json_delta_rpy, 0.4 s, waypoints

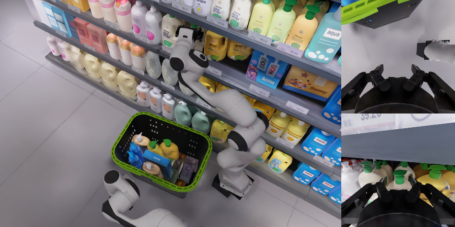R 529 -500 981, 42 -89 -18, -90 -43 0, 71. L 322 304 444, -5 2 -100, -100 3 5, 85. Camera -166 485 1991, 36 -42 -83, -76 -65 0

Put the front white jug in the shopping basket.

{"right": {"position": {"x": 5.6, "y": -27.3, "z": -12.3}, "rotation": {"roll": 1.3, "pitch": 0.5, "yaw": 1.6}}}
